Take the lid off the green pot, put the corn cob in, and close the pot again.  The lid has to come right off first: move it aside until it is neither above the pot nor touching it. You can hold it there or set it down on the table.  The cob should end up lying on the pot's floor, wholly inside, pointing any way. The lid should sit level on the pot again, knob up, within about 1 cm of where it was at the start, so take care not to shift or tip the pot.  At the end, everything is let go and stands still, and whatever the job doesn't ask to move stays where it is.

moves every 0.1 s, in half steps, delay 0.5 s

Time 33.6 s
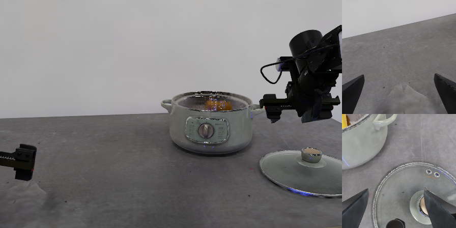C517 R572562421503570571600499497068 L422562388496524597599517500088

R504494496506498499500
R500490504
R500490504
R500488504
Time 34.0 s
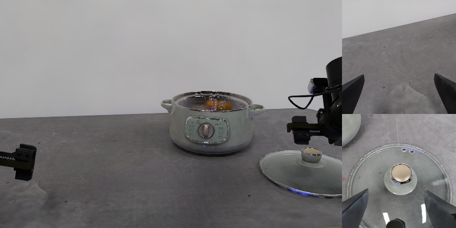C517 R583568409510564576599500487068 L422562388496524597599517500088

R500488504
R500488504
R500488504
R500488504
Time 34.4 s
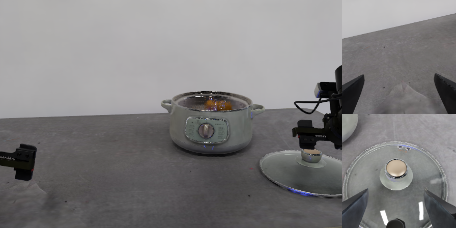C517 R583569408510564576599500487068 L422562388496524597599517500088

R500488504
R500492504
R502494502
R502496502
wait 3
R502512516
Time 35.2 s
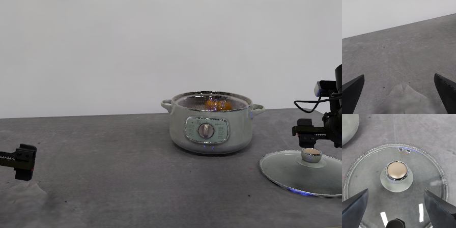C517 R583567409509562578599500488068 L422562388496524597599517500088

R503526532
R503536545
R505534551
R504532553
R504532555
R503528547
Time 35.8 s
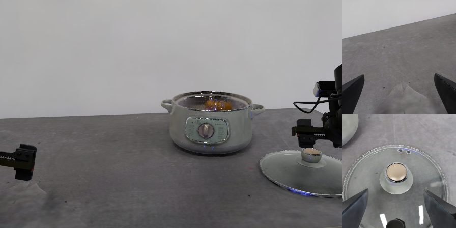C517 R584570412509563577599500488068 L422562388496524597599517500088

R504522541
R503508524504500500460
R501500508502500500460
R500500500502500500460
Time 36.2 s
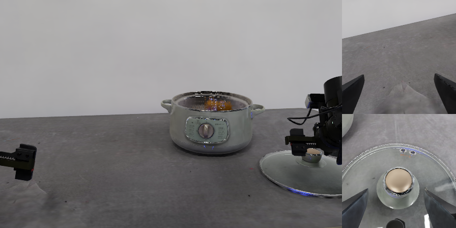C517 R584578420508564576599500489068 L422562388496524597599517500088

R498500500502500500460
R498500502502500500460
R498500502500500500460
hold
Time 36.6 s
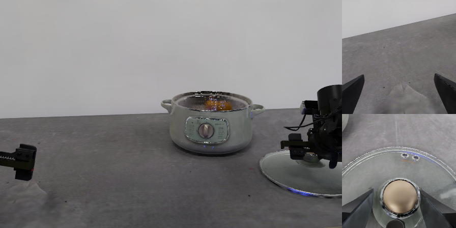C517 R585582426510563577599499488045 L422562388496524597599517500088

hold
hold
hold
R501478512510498499490
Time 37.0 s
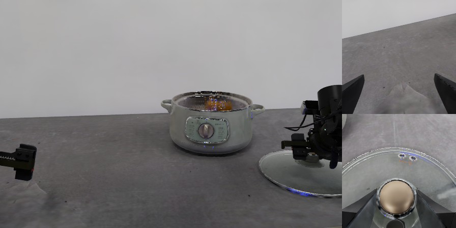C517 R585582426510562578599499488045 L422562388496524597599517500088

R503456526518498498490
R503414530522498498490
R505372533524500497490
R505350527522500498490
R504358515514500499490
R500370504508500499490
R498370504506500499490
R484370518508498499490
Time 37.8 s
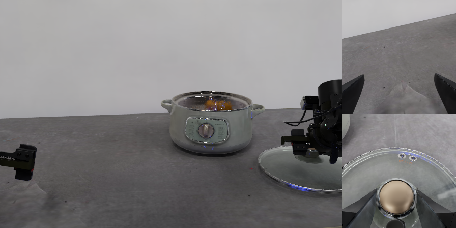C517 R585572428509559581599500489045 L422562388496524597599517500088

R470372533510494499490
R448400553512488501490
R430422569512486501490
R419448580510484501490
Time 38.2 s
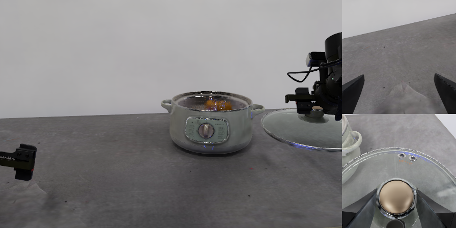C517 R585549429509557582599500489045 L422562388496524597599517500088

R419456584512482501490
R421460586514484501490
R420456590518484502490
R416452594520484504490
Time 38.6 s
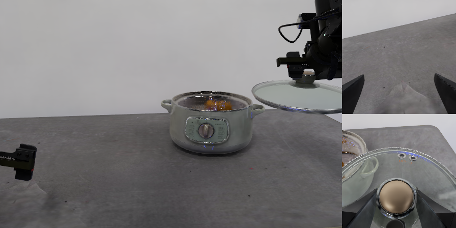C517 R575534437503557582600499498045 L422562388496524597599517500088

R416452594517482506490
R414454591517482506490
R414456589518482504490
R412458589516480504490
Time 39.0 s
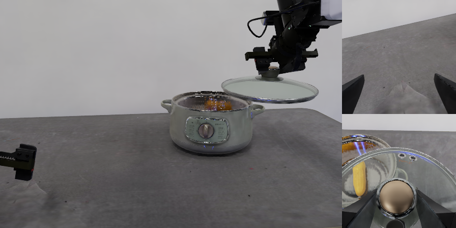C517 R560534449492560580599499510045 L422562388496524597599517500088

R410458587515480506490
R437486566515486506490
R461516542515492506490
R487524525512498503490
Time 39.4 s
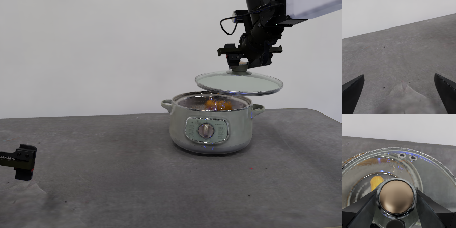C517 R542534466482558579597499522045 L422562388496524597599517500088

R496516516510500501490
R501500510508500501490
R501492510508500501490
R501498508504500500490
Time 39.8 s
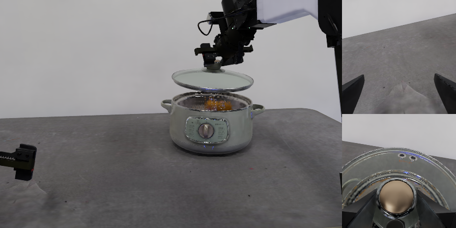C517 R528538477472557577594501533045 L422562388496524597599517500088

R501504508502500500490
R501508506500500500490
R502510504500500500490
R502506504
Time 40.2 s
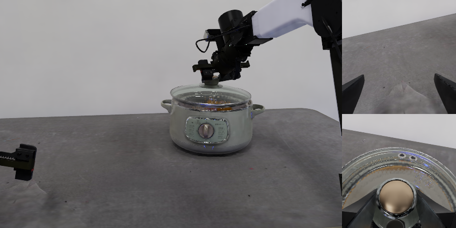C517 R528546476473561575594501533045 L422562388496524597599517500088

R502504504
R502504504
R502504504
R502504504
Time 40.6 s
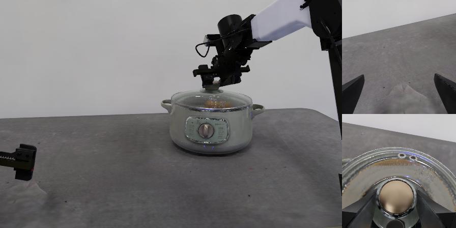C517 R529549476474563573594500533045 L422562388496524597599517500088

R502504504
R502504504
R502504504
R502504504
R502502502
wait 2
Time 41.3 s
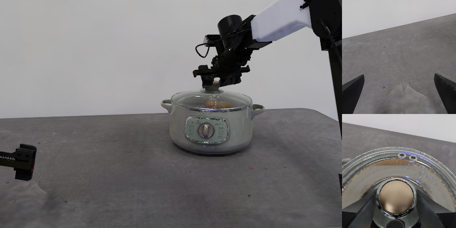C517 R529550476474563573594500533045 L422562388496524597599517500088

hold
hold
hold
hold
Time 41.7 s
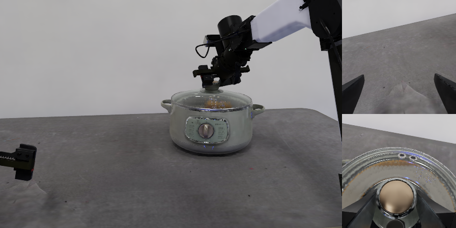C517 R529550476474562574594500533045 L422562388496524597599517500088

hold
hold
hold
R502502500500502500528
R502502500500502500528
R500502500500500500523
R498500498500498500505
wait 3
R504480478
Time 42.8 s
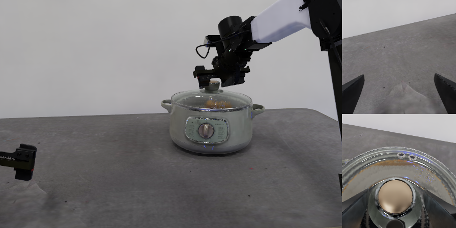C517 R529550476474563574595500533071 L422562388496524597599517500088

R511460457
R519436436
R522428424
R519442434
R514458447
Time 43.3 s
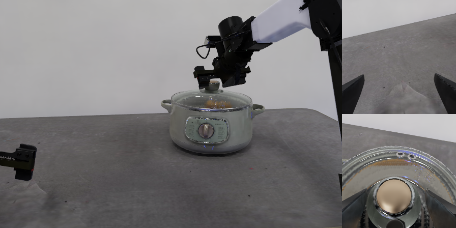C517 R530550475475563573595500532071 L422562388496524597599517500088

R505484468
R502496484
R497502494
R499500494
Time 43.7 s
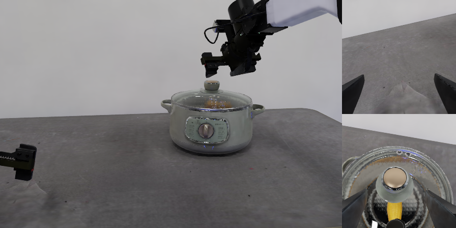C517 R534536463474561575595500532071 L422562388496524597599517500088

R498498496
R496498496
R496496496
R498496496
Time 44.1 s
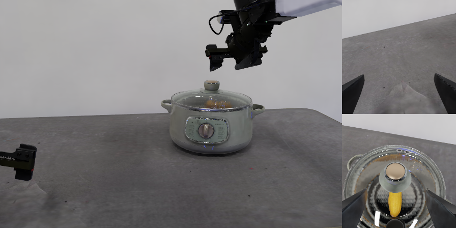C517 R535535460474562574595501532071 L422562388496524597599517500088

R498496496
R498496496
R498496496
R498496496
R498496498
R498496498
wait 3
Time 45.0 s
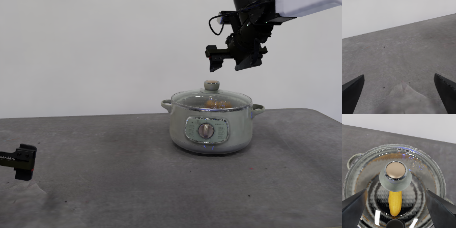C517 R535535460474563574595501533071 L422562388496524597599517500088

hold
hold
hold
hold
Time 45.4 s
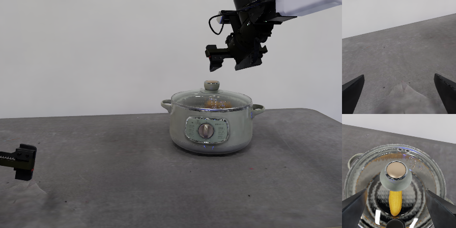C517 R535535460474563574594500533071 L422562388496524597599517500088

hold
hold
hold
hold
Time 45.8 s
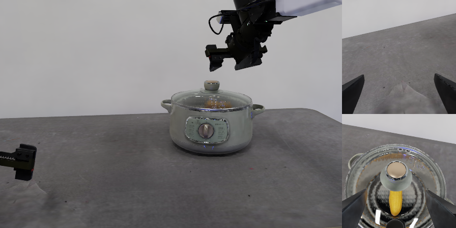C517 R535535459474563574594500533071 L422562388496524597599517500088

hold
hold
hold
hold
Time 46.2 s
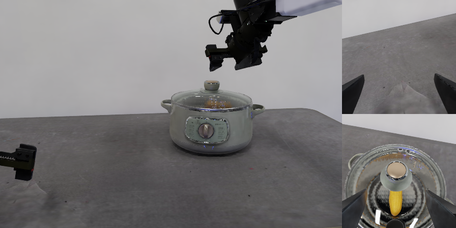C517 R535534459474562574594500533071 L422562388496524597599517500088

done
